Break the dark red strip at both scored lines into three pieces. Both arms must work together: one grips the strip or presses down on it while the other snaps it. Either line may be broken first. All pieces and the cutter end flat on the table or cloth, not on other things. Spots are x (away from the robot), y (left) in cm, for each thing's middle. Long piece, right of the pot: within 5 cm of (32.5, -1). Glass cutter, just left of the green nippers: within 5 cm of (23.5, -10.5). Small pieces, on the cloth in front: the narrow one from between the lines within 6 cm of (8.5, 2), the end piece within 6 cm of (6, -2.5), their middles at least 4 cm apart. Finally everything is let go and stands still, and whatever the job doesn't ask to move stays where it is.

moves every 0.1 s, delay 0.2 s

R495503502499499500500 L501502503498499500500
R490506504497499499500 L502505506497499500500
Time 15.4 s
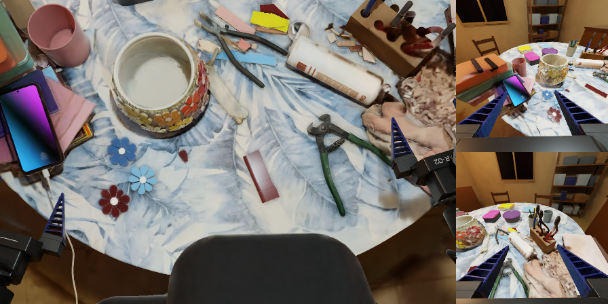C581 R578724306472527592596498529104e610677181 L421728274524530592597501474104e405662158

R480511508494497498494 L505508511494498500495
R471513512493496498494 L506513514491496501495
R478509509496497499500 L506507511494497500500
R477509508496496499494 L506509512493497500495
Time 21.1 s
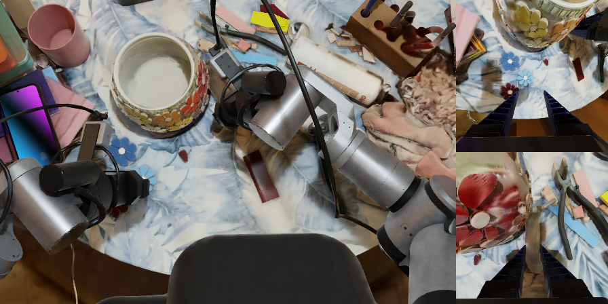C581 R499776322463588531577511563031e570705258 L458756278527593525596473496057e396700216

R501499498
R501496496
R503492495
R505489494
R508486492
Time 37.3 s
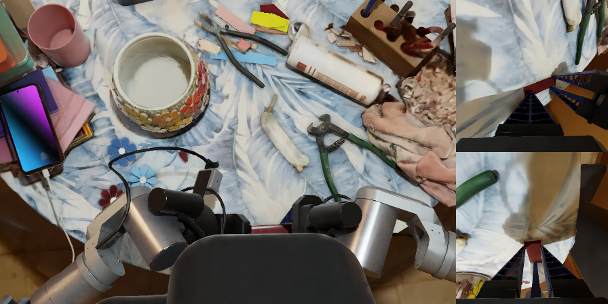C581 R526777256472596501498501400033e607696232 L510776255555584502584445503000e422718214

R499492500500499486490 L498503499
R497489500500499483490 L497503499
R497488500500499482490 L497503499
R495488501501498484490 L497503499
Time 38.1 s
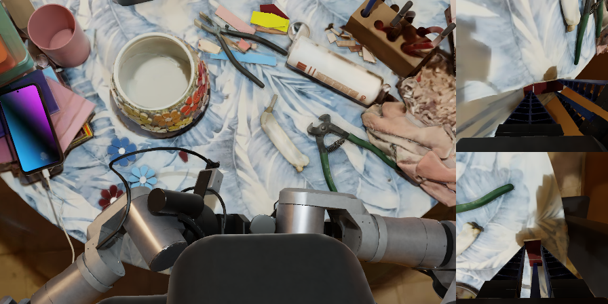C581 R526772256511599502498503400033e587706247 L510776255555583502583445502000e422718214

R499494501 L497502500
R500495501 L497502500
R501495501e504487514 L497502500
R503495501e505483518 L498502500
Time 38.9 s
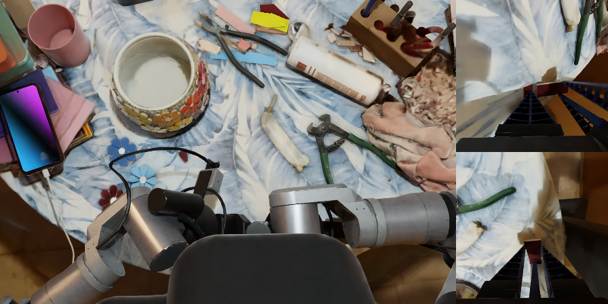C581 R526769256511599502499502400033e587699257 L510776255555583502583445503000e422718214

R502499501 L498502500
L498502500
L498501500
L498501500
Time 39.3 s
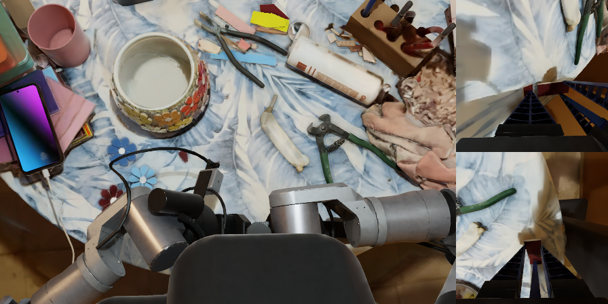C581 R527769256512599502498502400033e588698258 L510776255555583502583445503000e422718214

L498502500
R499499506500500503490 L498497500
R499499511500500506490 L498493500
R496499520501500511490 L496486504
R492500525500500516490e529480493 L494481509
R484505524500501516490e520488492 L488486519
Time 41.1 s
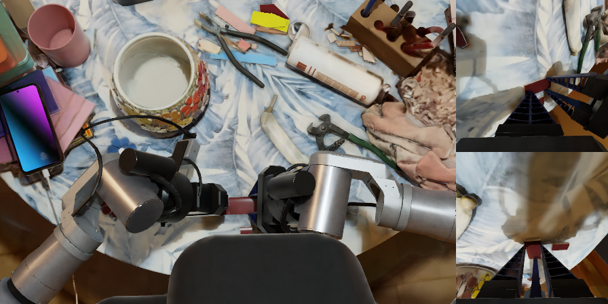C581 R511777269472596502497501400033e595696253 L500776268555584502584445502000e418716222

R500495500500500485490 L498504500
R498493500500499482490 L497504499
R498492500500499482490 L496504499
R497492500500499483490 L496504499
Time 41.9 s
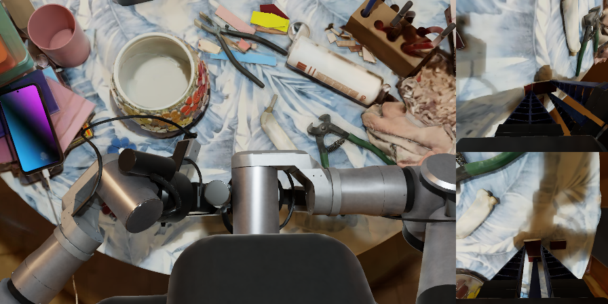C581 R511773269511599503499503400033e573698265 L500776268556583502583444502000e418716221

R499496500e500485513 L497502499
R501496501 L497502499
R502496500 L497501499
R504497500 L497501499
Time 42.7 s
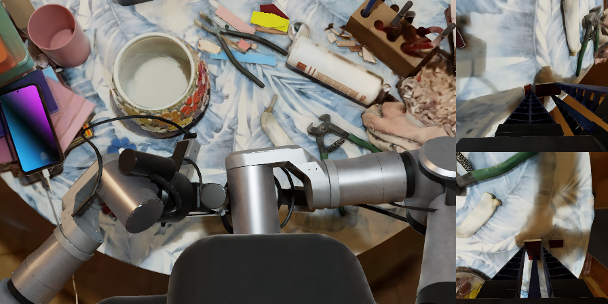C581 R512770269511599503498503400033e572693270 L500776268555583502583445503000e418716221

L498501500
hold
hold
hold
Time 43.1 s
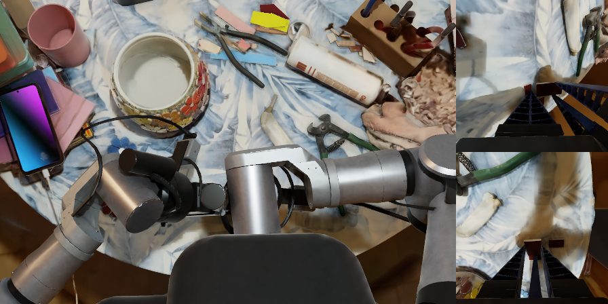C581 R512770269512599503498503400033e573692270 L500776268555584502583445503000e418715222

R502499502 L499499500
R503497505 L499496500
R502496516500501502490 L497490500500500500514
R500495526500502505490e510486506 L497485501501500500506
R500497535501504506490e513487504 L493482502501500499506
R499499539502504507490 L489482502
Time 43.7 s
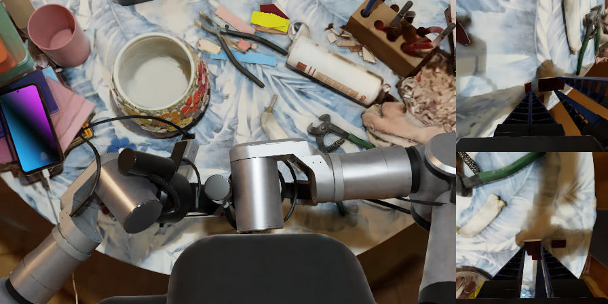C581 R513769274509600501497502400033e575690271 L499773267554584501584446503007e416715222

R499500535501505507490 L487484502
R500501535501505507490 L484485501500500500513
R498501537501505508490 L480485501500500500513
R499501538501506508490 L478484502501500500507
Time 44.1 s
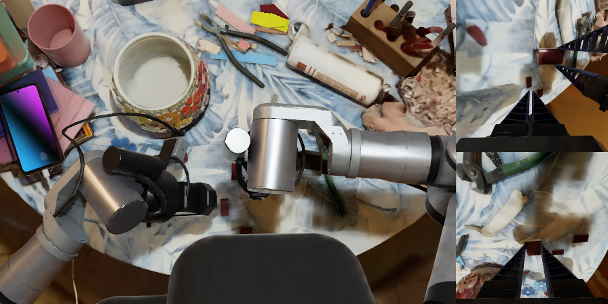C581 R511769288498600503493503400033e579687272 L493767267554584501584446503013e412712221

R500501526501504505490 L486489501
R499501526501504505490 L486489501501500499514
R497501532501504507490 L481487500500500499514
R498501539501505508490e497506498 L475485502501499500508
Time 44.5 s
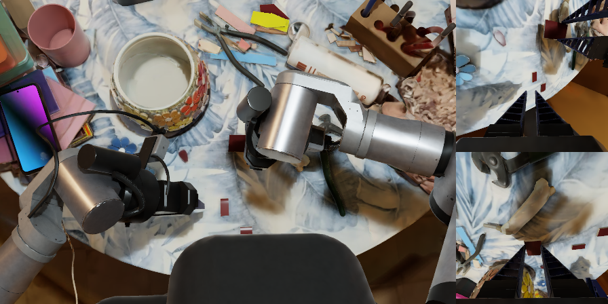C581 R510769300489599504487502401033e580686271 L486763267554584501584446502025e406709220

R498501525500504506490e496507497 L484489501
R498504523500505506490 L483488500501500499514
R496505526501504506490 L479485499500501499514
R498506528501504506490 L477486502500500500508
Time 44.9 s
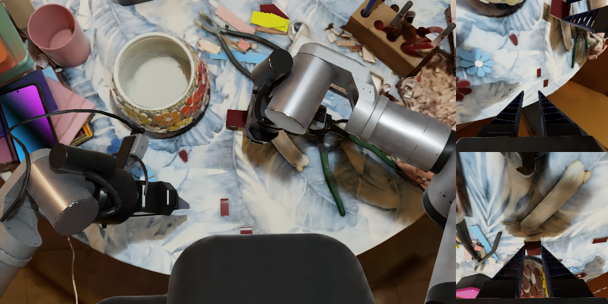C581 R509770312480598505482502402033e579688271 L478758266555584501584445502039e401705217

R498503517500502504490 L487491502
R500504511 L489493501501500500510
R498506508501501502490 L489492500501500500510
R498507507 L489492501501500500506
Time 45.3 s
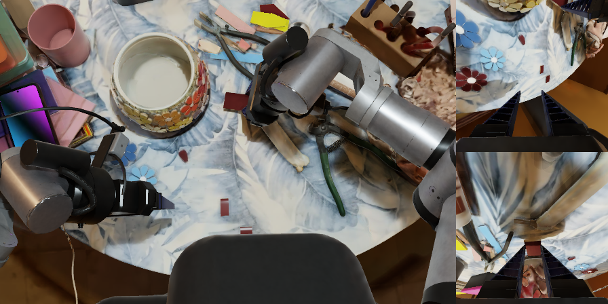C581 R508772320475597506479501402033e577689271 L471754266554584501584446503051e396701215

R499506505 L492493500
R498504505500501501490 L493495500
R498503505 L494495500
R499503503 L495496501
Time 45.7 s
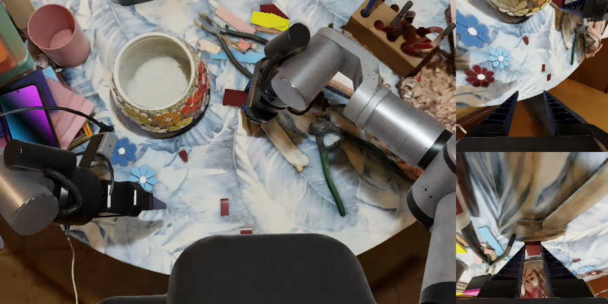C581 R508775322474596507478501403033e575690271 L467752266554584502584446502056e394699214

R498503501 L496496501
R499504501 L496496500
R499505500 L496496500
R499504500 L497497500
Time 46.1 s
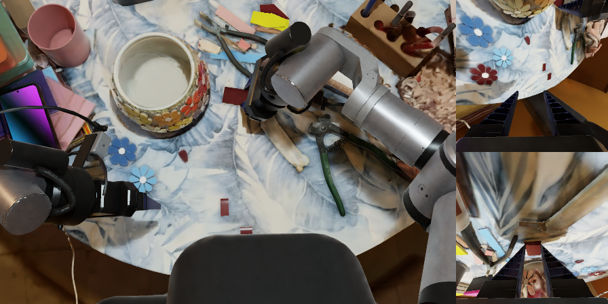C581 R508776323473596507477501403033e574690271 L464751266554584502584446502056e393697213

R499502499 L499498500
hold
L501498500
L501498501
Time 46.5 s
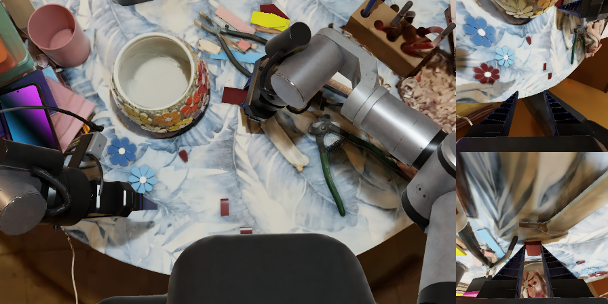C581 R508777323473596508477501403033e574690271 L464750266554584502584446502056e393697213

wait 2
R500501500500500501514
R500501500500500500514
R500500500499500500512
hold
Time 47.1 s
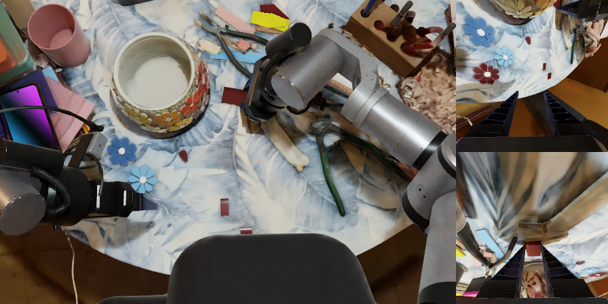C581 R508777323473596508477501403044e574691271 L464750266554584502584446502056e393697213

hold
hold
hold
R500496500
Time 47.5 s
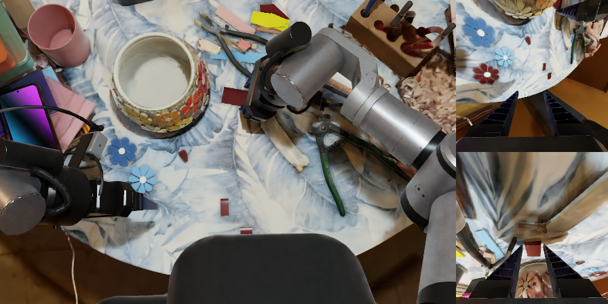C581 R508777323473596507477501403046e574690271 L464750266554584502584446502056e393697213

R500492500
R503483499
R506476498
R513469492501500501505
R518465486501500501505
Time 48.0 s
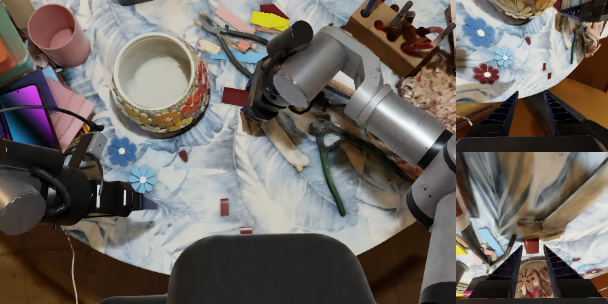C581 R509772321473596506477500403046e578688271 L464750266554584502584446502056e393697213

R526465481501500500507
R529465477501499500505
R528469478501499500506
R524472481
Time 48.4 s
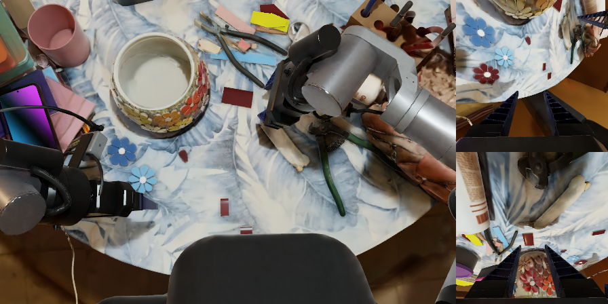C581 R520758314473596507477500403054e591683267 L464750266554584502584446502056e393697213

R516480486e519493486
R511487492e511497490
R504494497
R502497500
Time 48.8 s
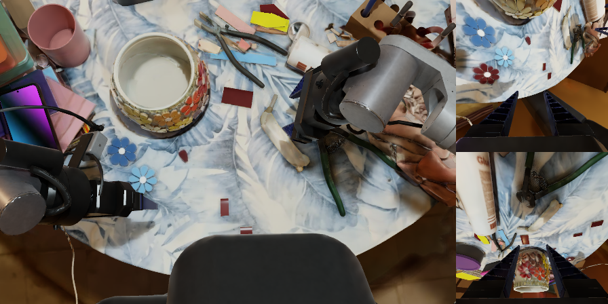C581 R527751308473596507477501403058e601678262 L464750266554584502584446502056e393697213

hold
hold
R500498501
R500498501
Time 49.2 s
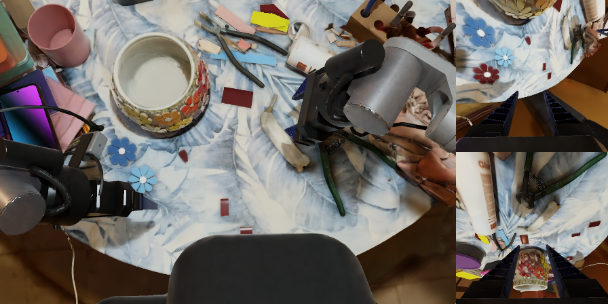C581 R528750308473596507477501403058e602678262 L464750266554584502584446502056e393697213

hold
hold
hold
hold
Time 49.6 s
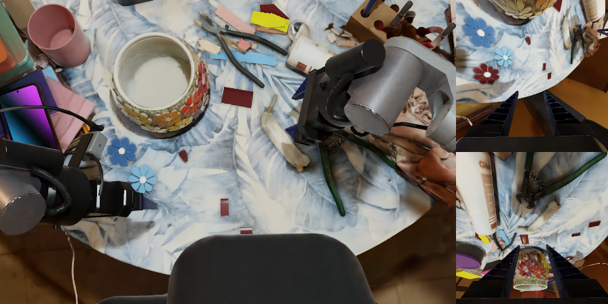C581 R528750308473596507477501403058e602678261 L464750266554584502584446502056e393697213

hold
hold
hold
hold
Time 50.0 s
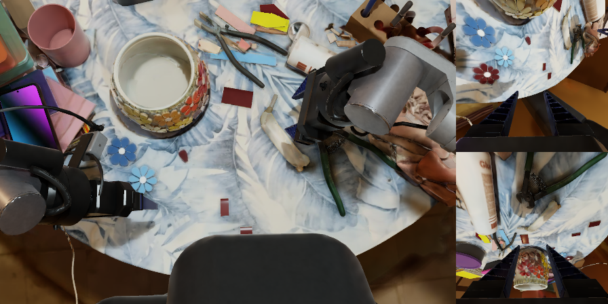C581 R528750308473596507477501403058e602678262 L464750266554584502584446502056e393697213

hold
hold
hold
hold
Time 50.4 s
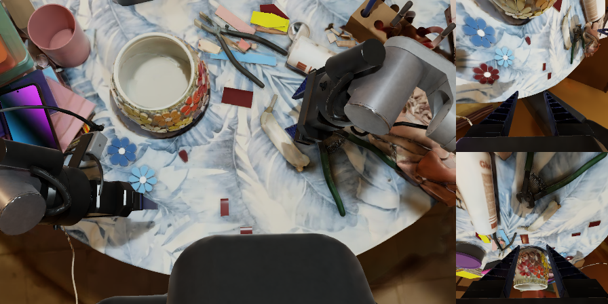C581 R528750308473596507477501403058e602678262 L464750266554584502584446502056e393697213

done
